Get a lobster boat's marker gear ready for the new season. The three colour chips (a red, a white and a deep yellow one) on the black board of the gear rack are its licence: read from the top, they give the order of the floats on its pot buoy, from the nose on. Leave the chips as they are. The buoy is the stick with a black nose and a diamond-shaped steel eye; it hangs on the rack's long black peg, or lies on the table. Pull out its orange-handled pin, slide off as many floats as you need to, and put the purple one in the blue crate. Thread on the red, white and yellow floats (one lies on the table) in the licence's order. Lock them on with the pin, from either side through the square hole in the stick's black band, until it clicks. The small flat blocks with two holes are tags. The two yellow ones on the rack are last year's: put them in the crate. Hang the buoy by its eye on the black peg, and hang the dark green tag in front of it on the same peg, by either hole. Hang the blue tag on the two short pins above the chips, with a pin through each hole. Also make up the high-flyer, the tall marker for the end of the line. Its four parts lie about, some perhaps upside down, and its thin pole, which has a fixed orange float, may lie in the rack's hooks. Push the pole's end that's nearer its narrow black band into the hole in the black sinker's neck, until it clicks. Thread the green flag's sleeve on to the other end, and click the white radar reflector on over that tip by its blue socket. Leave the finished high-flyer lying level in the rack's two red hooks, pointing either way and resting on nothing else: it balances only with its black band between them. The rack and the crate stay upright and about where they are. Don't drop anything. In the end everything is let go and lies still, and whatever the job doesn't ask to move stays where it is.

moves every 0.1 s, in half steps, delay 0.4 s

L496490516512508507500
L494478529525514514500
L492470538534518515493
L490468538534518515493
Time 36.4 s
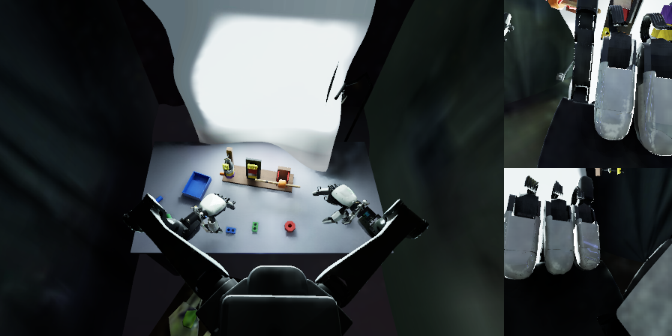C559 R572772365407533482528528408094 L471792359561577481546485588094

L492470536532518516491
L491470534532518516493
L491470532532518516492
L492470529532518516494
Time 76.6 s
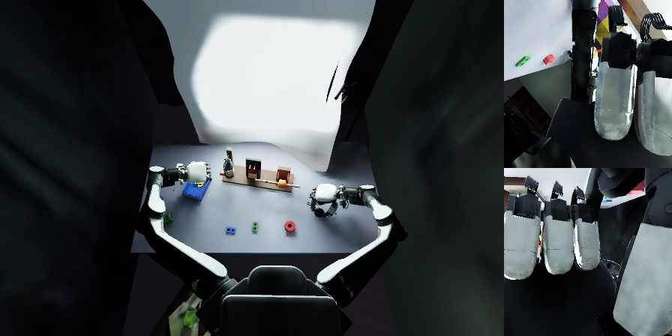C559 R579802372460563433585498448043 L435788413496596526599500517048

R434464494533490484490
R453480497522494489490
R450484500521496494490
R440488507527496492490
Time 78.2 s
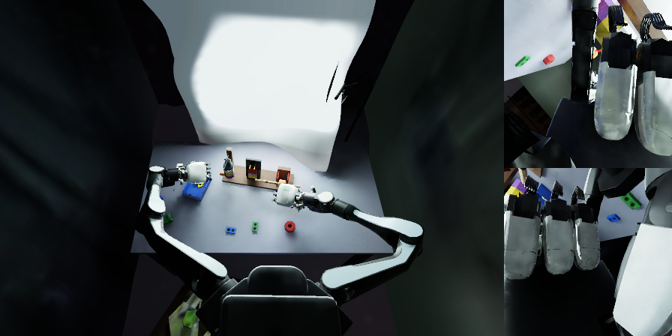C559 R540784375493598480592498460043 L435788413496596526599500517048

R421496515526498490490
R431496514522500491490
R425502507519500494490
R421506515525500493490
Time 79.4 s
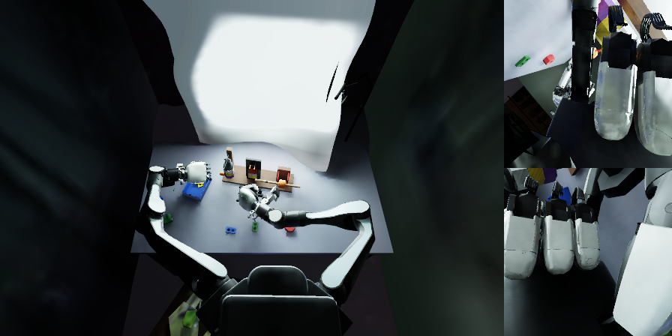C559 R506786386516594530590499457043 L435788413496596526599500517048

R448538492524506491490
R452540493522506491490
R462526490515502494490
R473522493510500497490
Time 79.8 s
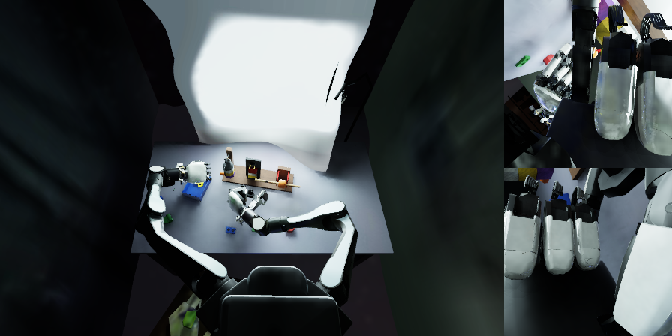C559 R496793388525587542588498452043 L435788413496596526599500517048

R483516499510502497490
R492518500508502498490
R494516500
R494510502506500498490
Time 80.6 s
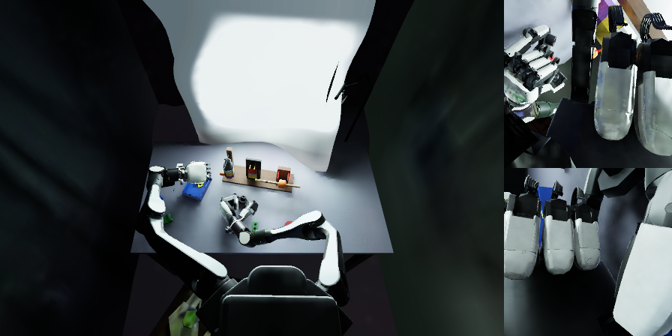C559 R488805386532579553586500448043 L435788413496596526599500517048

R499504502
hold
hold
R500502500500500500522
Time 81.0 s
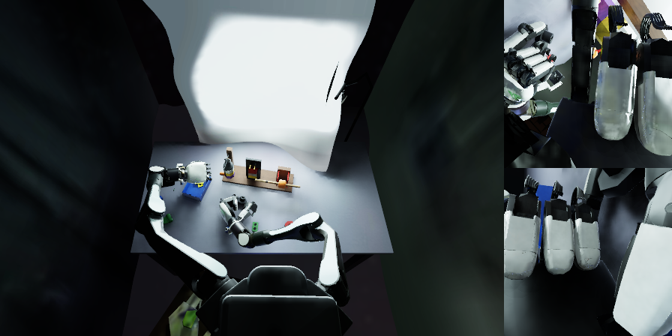C559 R488807386532578554586501448043 L435788413496596526599500517048

R500502500500500500522
R500500500500500500513
R500500500500502500509
R500502500500502500507
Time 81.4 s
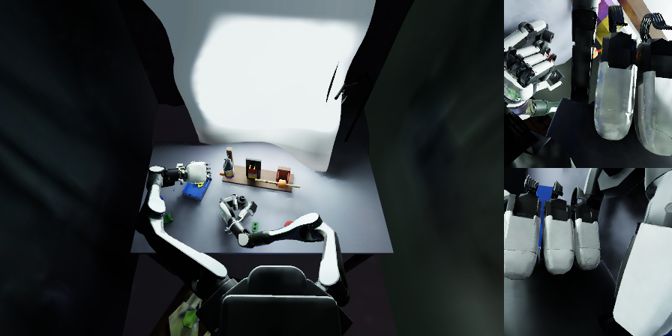C559 R487807387532577555586501448043 L435788413496596526599500517048

R500502500500500500506
R500500500500500500505
R502500499500500500505
R502500499500500500505
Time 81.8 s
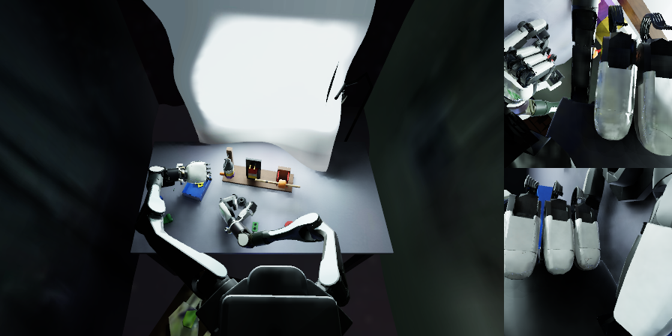C559 R487806387532577555586501448052 L435788413496596526599500517048

R500500500500500500505
R500500500500500500505
hold
R492488486 L503476516508492491500
R484476473 L503450532514482485500
R483478472 L500452529513482486500
R484474482495500506500 L498446528514480483500
R489470491492502509500 L498440530515476481500
R495474497495502506500 L500454523510482485500
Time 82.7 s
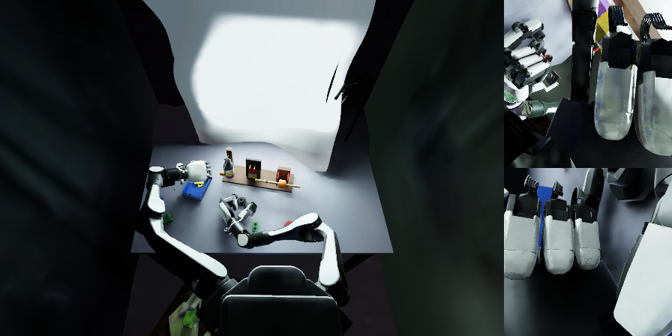C559 R487806386533576555585501448053 L436786414498596529598496520048

R507454508489504514500 L499450517511480482500
R514436513481504520500 L499442519513474480500
R529418514476504524500 L507436508511472474500
R544412514474504524500 L509438504513472471500
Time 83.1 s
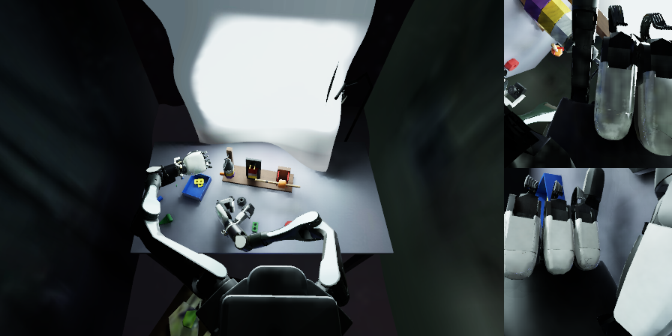C559 R484801382531579553585502448053 L436775420504592538593482532048

R566426504468504520500 L532444487512474469505
R580436497465504516500 L552450477511476468505
R583454492468504513500 L567460474511486474505
R583468491474504510500 L573466479512490478500
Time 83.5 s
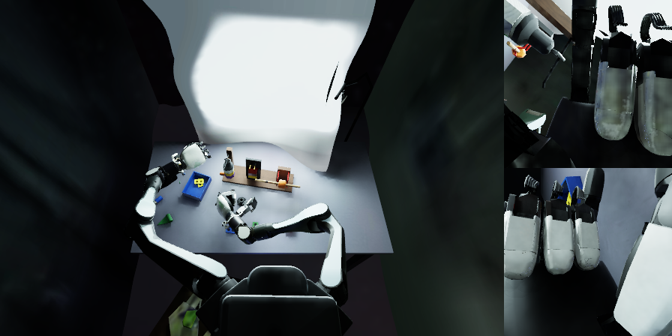C559 R486789382520589541584506446053 L436764424510587548583466545048

R578474490475504507500 L574468483513492482500
R552486493485504504500 L550482485506496486500
R552490493485502506500 L548478494509496487500
R563492486481500508500 L551466504518492489500
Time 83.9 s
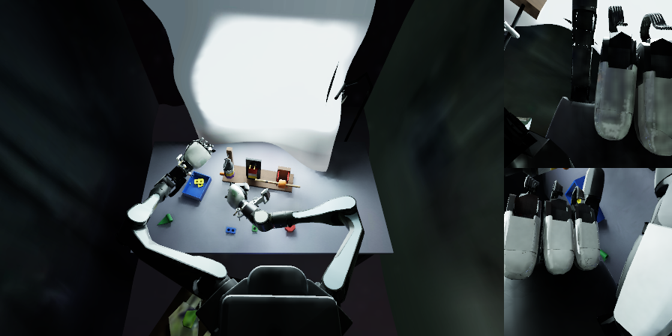C559 R498778381509598520583504444053 L445755422516579559569448551049

R575492480478500509500 L568458503520492484500
R558492493485504506500 L556478498511498486500
R561496495486506508500 L554480501508498485505
R565498487484502511500 L553468510513490486505
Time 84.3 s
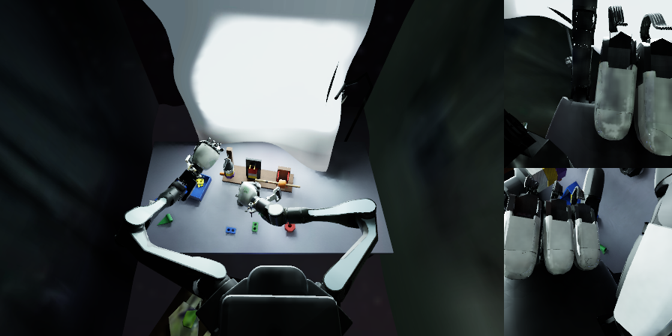C559 R508776378506600507583499444053 L454749420518572567562439549049

R577500484482502511500 L566458512516488483500
R563500494488506508500 L557476504508496485500
R563502494489508512500 L561486503504498484500
R568504491490504515500 L560482507506490484500
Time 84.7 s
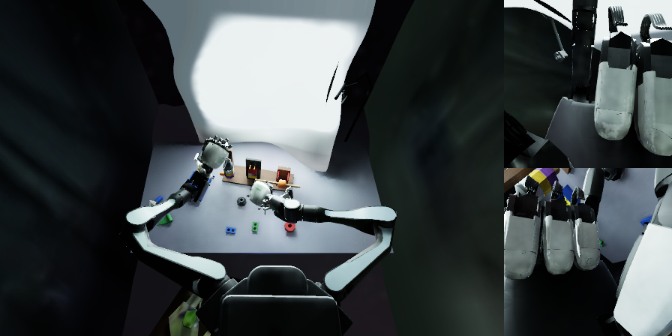C559 R519775375500600495583497444053 L463742422518563576555430545050

R583504491490506515500 L570476511506488479500
R568502497493508510500 L562486505501496483500
R564498498494510514500 L565500500497498484500
R568496497496508522500 L565506500496494485500
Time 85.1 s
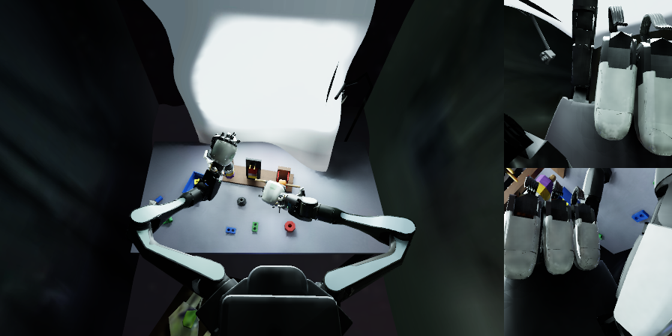C559 R530775373493599487583499444053 L472737424517555582546422543050

R583494499498508523500 L575508501492494481500
R566494506501508510500 L560508497494498487500
R559494504500510513500 L560518491493500490500
R556494498500510523500 L561528488488496489500
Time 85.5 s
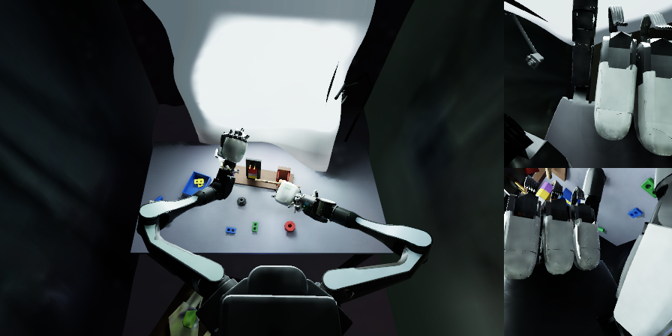C559 R542776371482597483581504441053 L482734425516552584535417544050

R565494496498512528500 L573532487485496486500
R571498500497518524500 L582540480484500488505
R563504501495516518500 L578546475483502490505
R551508496491516519500 L570548475483502490500
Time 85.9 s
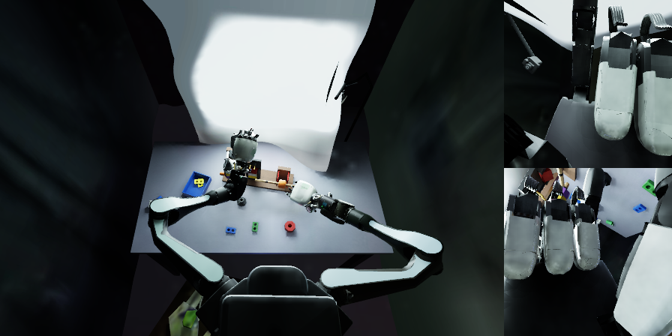C559 R553775371471594483577513438053 L492736424517554582527417549050

R533506499496510514500 L547532482488500493500
R532512495493510512500 L542536479488500495500
R532518489490512515500 L546546472486500494500
R539524484488514516500 L551554468482500495500
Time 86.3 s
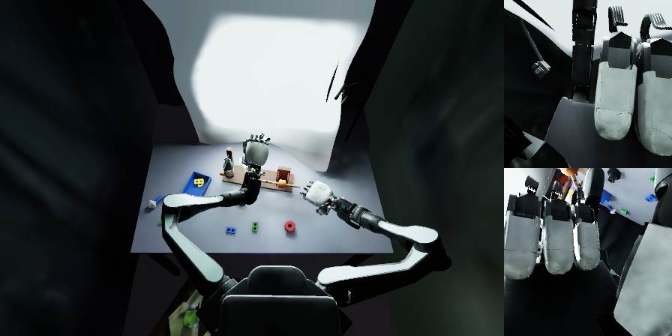C559 R565776370455588484568522430053 L505744421520561576521421558051

R525516493493508510500 L541540476487502498500
R526520488491510513500 L538538474489502497500
R533528478484514517500 L537546469486500496500
R539532476483514513500 L534548467484500496500
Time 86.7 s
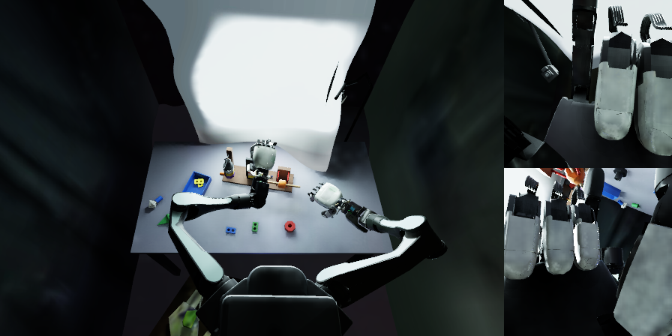C559 R572779368445582482560523423053 L513751417521567571517426565051

R521518488494508508500 L543552461482502497500
R504506499 L542554459483500499500
L534544467485500498500
L531544464485502498500
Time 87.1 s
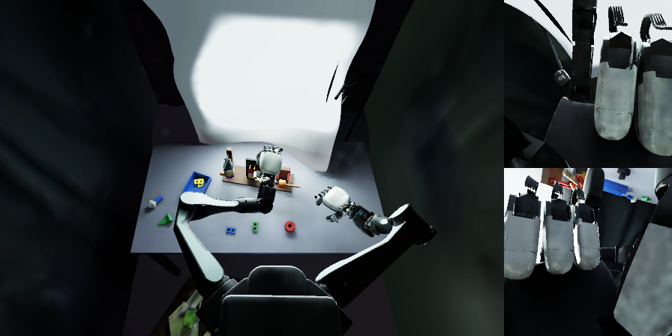C559 R579783364437575480551521417053 L520758413523572565516431571051

L525542464487500500500
L523542464487500500500
L517530474491502498500
L515522479494502500500
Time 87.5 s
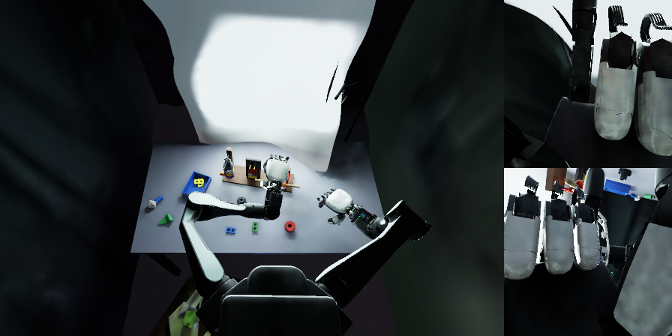C559 R580785363434572480549521415053 L527767406525578557516439578051

L511522480494500500500
L511522480494498500500
L511520482494500500500
L510516485
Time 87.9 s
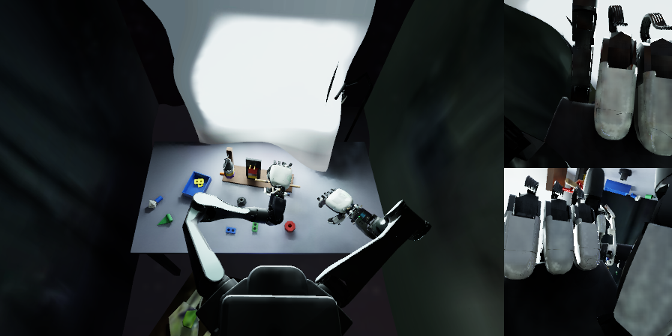C559 R580785364434573481549522415053 L530773401525582551516444581051

L507516488496500501500
L507516488494500502500
L509516487
L507514488496500499500
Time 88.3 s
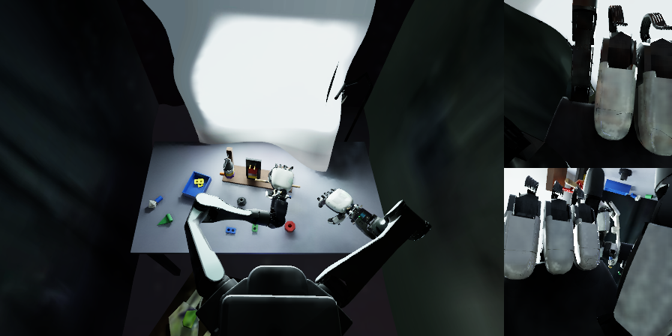C559 R580785364434573481549522415053 L532776398525583549515447583051

L504510493
L503506495
L501502498
L501504498
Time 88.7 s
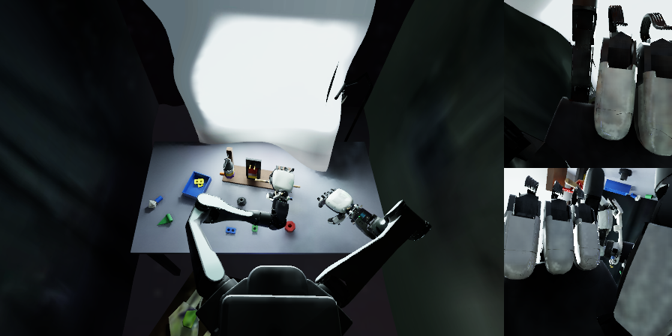C559 R580785364434573481549522415053 L533778396525585547515449585051

L499504498
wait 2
L501510502
L503518503
L504520505
L504516505
L504514505
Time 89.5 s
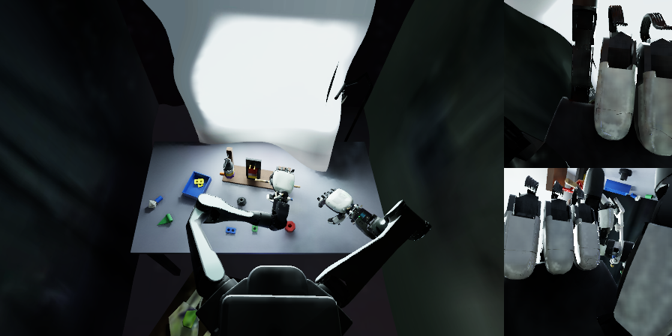C559 R580785364434573481549522415053 L533779396525585546515450585051

L503508503
L501510504
L502510508
L502508506500502500463
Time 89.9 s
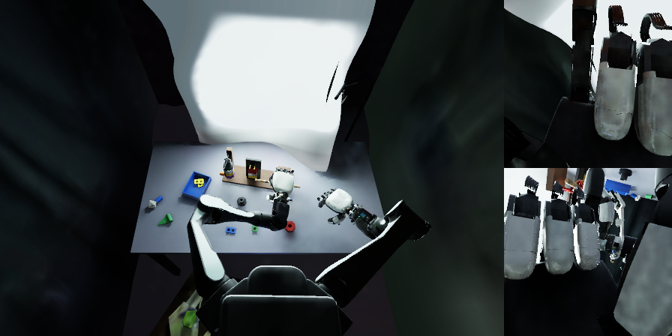C559 R580785364434573481549522415054 L533783396525585546515450585051

L501504502501502502463
L502500499501502502475
L502502499500500500485
L502500499500500500485
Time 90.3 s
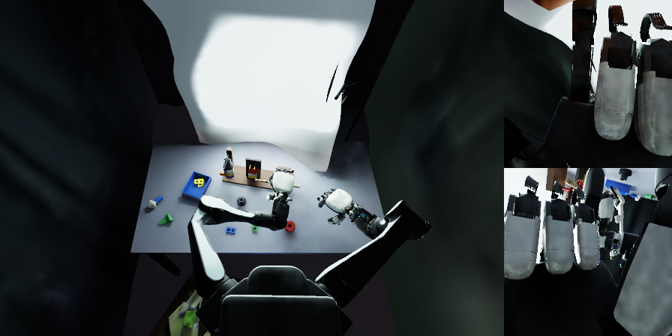C559 R580785364434573481549522415054 L533785397525585546515450585048

L502500499500502500485
hold
hold
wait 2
L499484498
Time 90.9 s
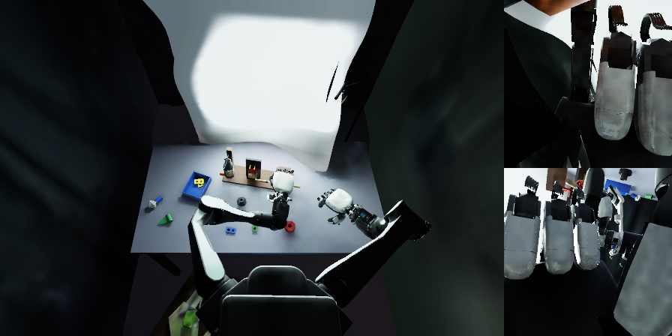C559 R580785364434573481549522415054 L534785398525585546515450585037

L499466496
L500454492
L496448495501500496490
L483438490500502485490
L471428486500506477490
